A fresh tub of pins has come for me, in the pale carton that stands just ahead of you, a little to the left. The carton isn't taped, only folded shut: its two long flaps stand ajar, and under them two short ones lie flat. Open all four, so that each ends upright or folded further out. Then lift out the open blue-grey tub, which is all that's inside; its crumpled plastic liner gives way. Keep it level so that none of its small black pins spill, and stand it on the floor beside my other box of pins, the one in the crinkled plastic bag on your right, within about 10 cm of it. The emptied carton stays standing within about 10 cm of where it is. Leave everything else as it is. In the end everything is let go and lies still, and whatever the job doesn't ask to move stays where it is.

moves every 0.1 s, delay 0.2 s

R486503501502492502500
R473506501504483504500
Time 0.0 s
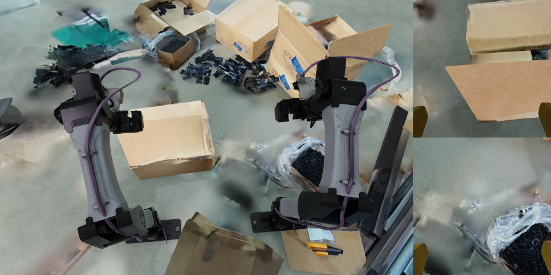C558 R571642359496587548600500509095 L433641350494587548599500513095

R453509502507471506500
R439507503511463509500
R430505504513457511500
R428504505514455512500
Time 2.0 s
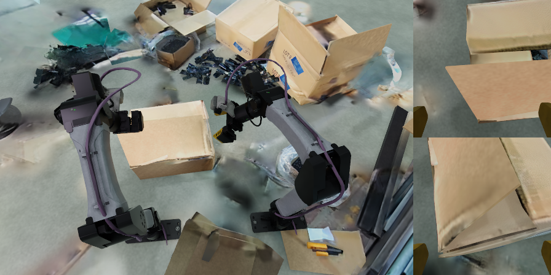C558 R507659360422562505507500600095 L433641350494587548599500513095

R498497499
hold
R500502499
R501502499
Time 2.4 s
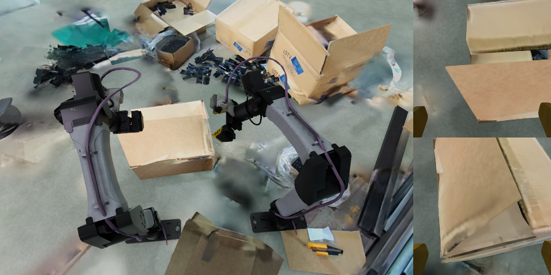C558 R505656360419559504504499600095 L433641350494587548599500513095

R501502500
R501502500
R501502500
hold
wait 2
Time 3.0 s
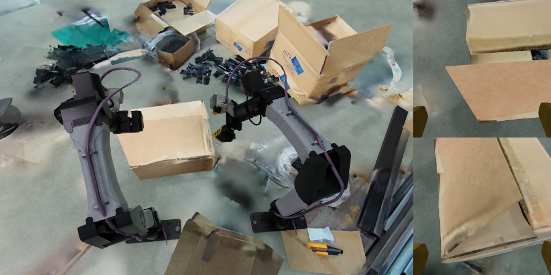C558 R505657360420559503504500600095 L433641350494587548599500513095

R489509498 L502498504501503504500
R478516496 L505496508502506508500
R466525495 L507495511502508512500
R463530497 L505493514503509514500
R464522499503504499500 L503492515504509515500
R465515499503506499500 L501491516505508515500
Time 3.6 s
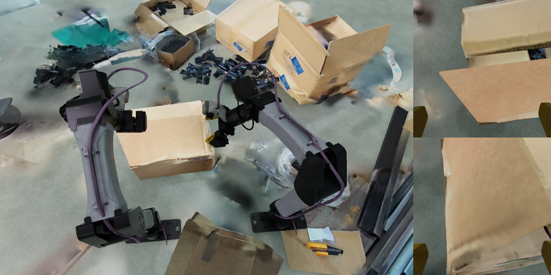C558 R497662355419559499500503600095 L436640352492587549600505506095

R478489487503506500500 L501490517505509515500
R486467470503503501500 L501490517505509516500
R493456447503500502500 L502490518505509516500
R498452432503497504500 L503490518505509516500
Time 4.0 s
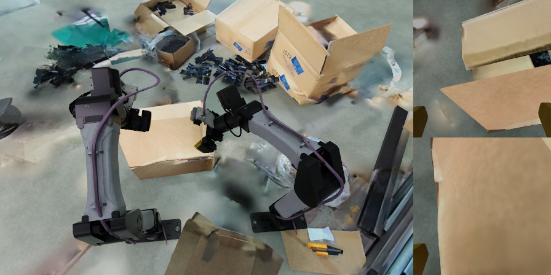C558 R490666354422563504507502600095 L438639355486584552598518496095

R502467425502498504500 L502490518505508516500
R513489429 L502490518505508516500
R515510441498506497500 L502492518505509517500
R514516453498507496500 L503493519505511518500
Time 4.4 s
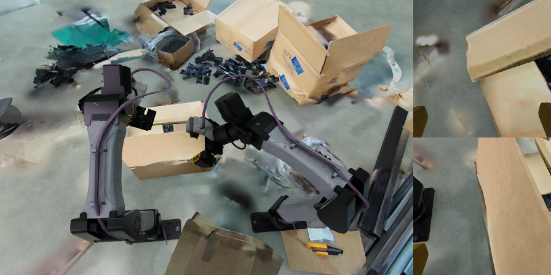C558 R488651331418557501499498600095 L440637359481581556594532486095

R525505479499508497500 L505511518505511519500
R537491498500509498500 L507526517506511519500
R552476506500517497500 L507547512506510518500
R560467501500522495500 L506552511510510517500
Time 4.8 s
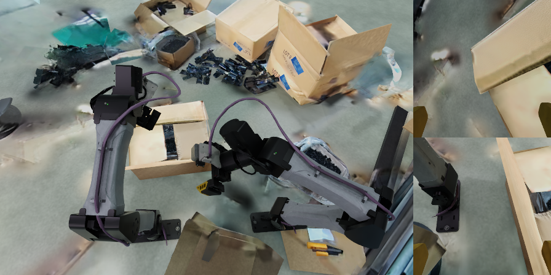C558 R494653314420560498498500600095 L443641362475577559585547475095

R557465492501524495500 L503545519512507512500
R554473492500527493500 L501534528513505508500
R538492498498522492500 L498517542514502504500
R524501503498516493500 L497511547513501503500
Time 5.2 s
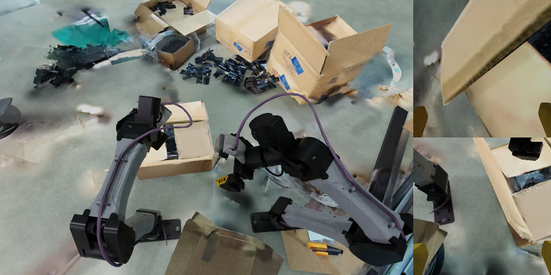C558 R510641314421560514517499599095 L446664361471575559573557463095

R512508508498511495500 L496499548510500502500
R507504507500508497500 L494489545508499501500
R500500500500500500500 L500500500500500500500
R500500500500500500500 L500500500
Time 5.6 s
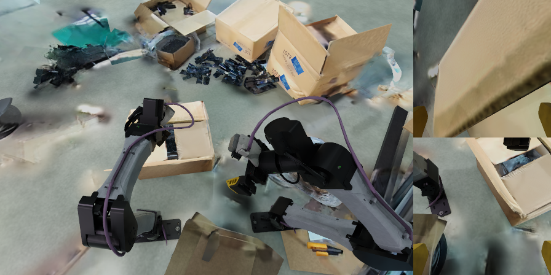C558 R517639312427564522529500596095 L446670370470571564571561464094

L501500489
L501499494
R499497501 L501501497
R499497501 L501501497
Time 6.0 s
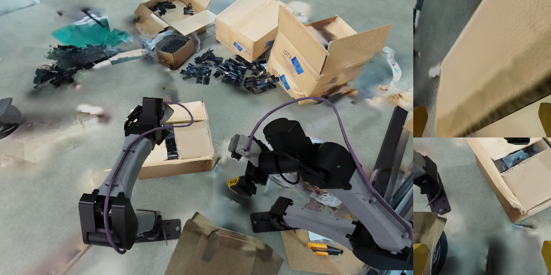C558 R518640312428566522530501595095 L445670371470571564571561465094

R499497501 L501500497
R499497501 L500496506
R499497501 L499492515
R499497501 L497485523
R499497501 L498478530
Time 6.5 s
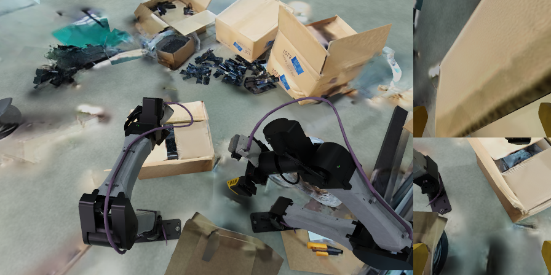C558 R518640312428566521529501596095 L445671371470571563571561465094

R499498501 L495467529502500498500
R499498501 L494459527503499497500
L490450538511494490500
L487449547516491484500
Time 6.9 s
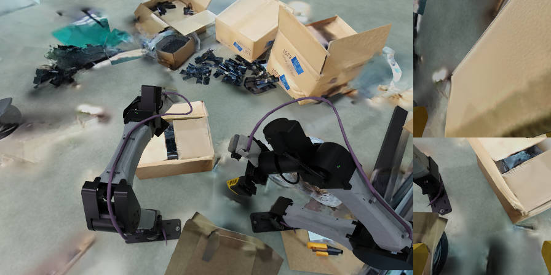C558 R517640312427565521529501596095 L444664379471572563571561464094

L485464560519489478500
L485477570521488475500
L488493570521489477500
L491500566521490479500
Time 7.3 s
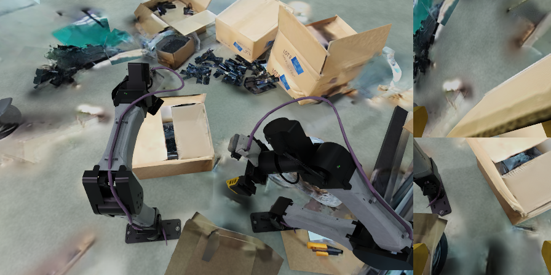C558 R517639312427565522529501596095 L439650393473566570581555479094

L503500530513489486500
L512498499505487492500
L521500465495484497500
L527506442488480500500
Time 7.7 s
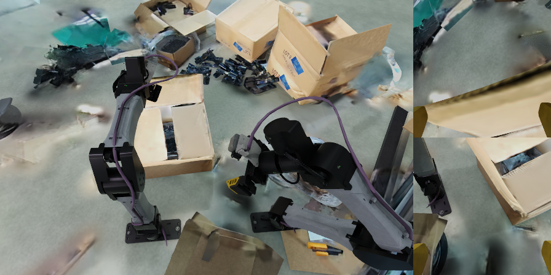C558 R517639312427565522529501596095 L436654407475562574590543495095

L525509424483476503500
L519512417480473504500
L515518414477471506500
L513518413476470507500
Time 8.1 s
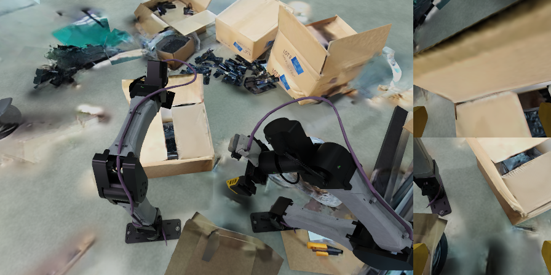C558 R517639312427565522529501596095 L450656393467570563591541501095

L509512423480472507500
L505513432481474508500
L496510453487480507500
L491503472492486507500
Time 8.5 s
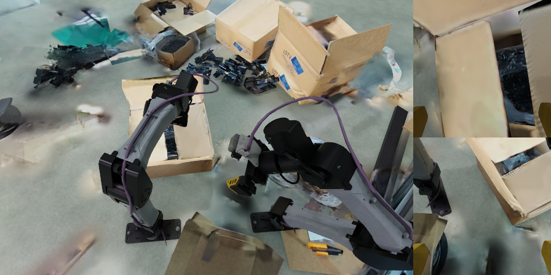C558 R517639312427565522529501596095 L460661370456581539589544510095

L488497487497491506500
L491496494499495505500
L492497498499497505500
L493497499499497505500
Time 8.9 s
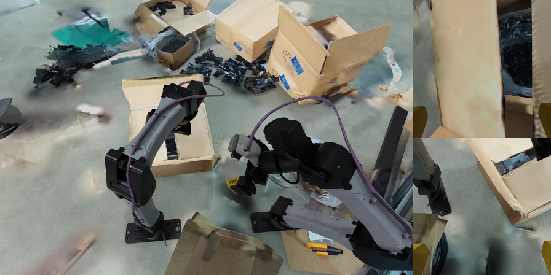C558 R517639312427565522529501596095 L461664362450583527587547517095

L495497500500498504500
L496498500
L498499500
hold
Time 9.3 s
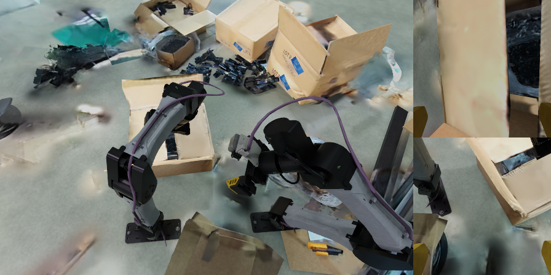C558 R517639312427565522529501596095 L459663361447581525585550519095

hold
hold
hold
L493511500497501500500
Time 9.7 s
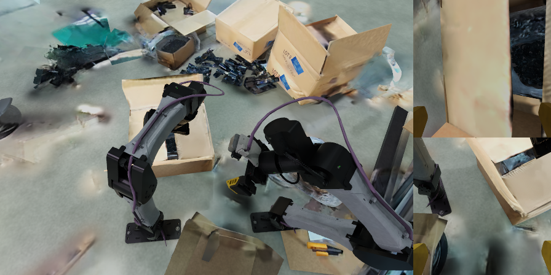C558 R517639312427565522529501596095 L459663361446580525584551519095

L485521500495501501500
L479530500494501501500
L479531500495502500500
L483527502499503498500
L485524502502503497500
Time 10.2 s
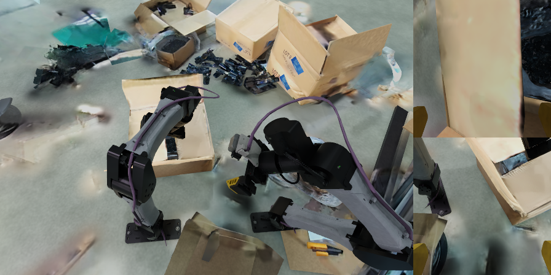C558 R517639312427565522529501596095 L453670360443580518582555516095

L486523502504503496500
L485523503504502496500
L488506504504502497500
L493487505504502497500
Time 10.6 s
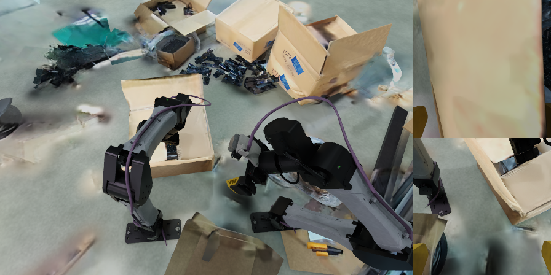C558 R517639312427565522529501596095 L447679359443581516582555514095

L495471504505503497500
L492461503505502498500
L486454500504501498500
L482451497
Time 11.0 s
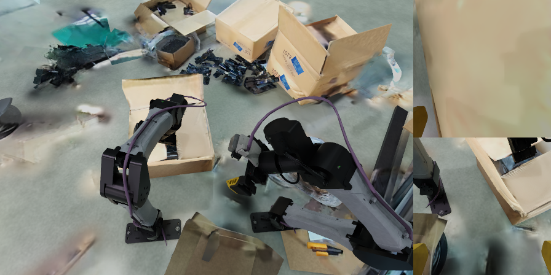C558 R517639312427565522529501596095 L445678360444581517583554513095

L472447493501502501500
L464444489501503502500
L452447486502504503500
L444450485502505503500
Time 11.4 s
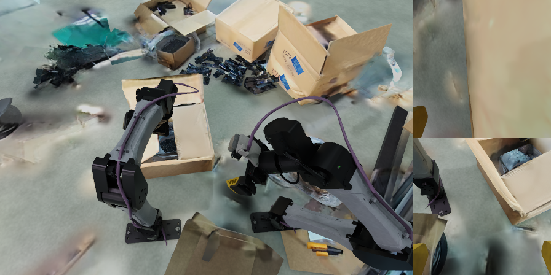C558 R517639312427565522529501596095 L439664361445581520584552517095

L437464485501506503500
L435476488500508502500
L444491493500509500500
L453500500502510499500
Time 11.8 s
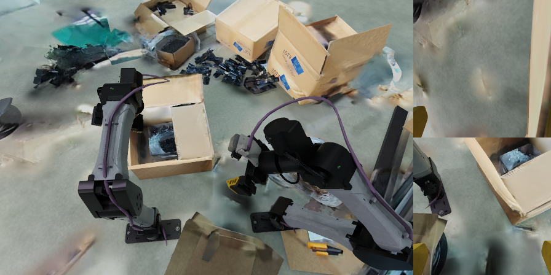C558 R517639312427565522529501596095 L419650355441579520581555520095

L492501509504511494500
L523496516507511488500
L556489520511510481500
L572486519512507475500
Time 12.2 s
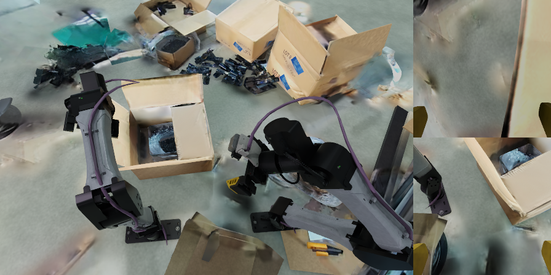C558 R517639312427565522529501596095 L404650350443580518582555518095

L579497515510503468500
L580510510506501463500
L575525506503499459500
L572533506501499456500
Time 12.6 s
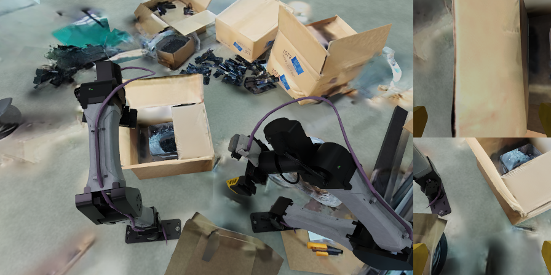C558 R517639312427565522529501596095 L424645357461587531592536515095

L570539507501499454500
L571540509502501453500
L572535513506501452500
L573528515509501452500
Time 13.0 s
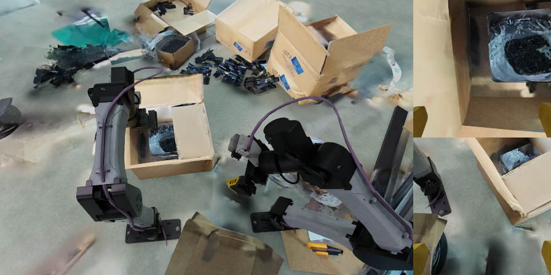C558 R517639312427565522529501596095 L442657357494596527598501518095

L566518517510501456500
L560511518511502461500
L543498518512502472500
L529490514511503481500
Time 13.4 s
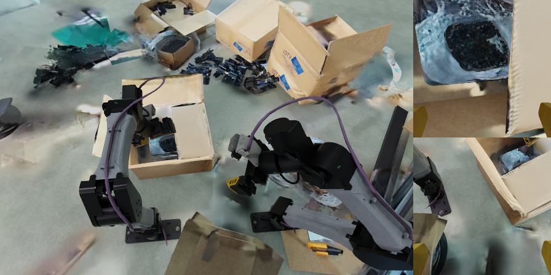C558 R517639312427565522529501596095 L458672357530592525591464523095

L519483512511503487500
L514484508509503491500
L512486505508503492500
L511487504507503493500
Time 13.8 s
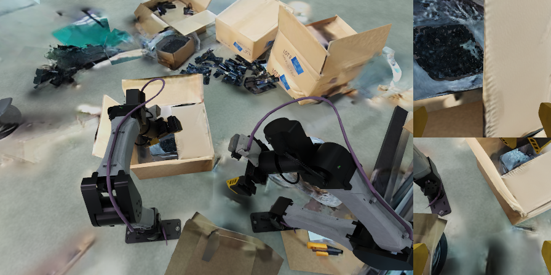C558 R517639312427565522529501596095 L464674360542586529584451522095

L509490503506503494500
L507495501504502496500
L504499500
L502501499
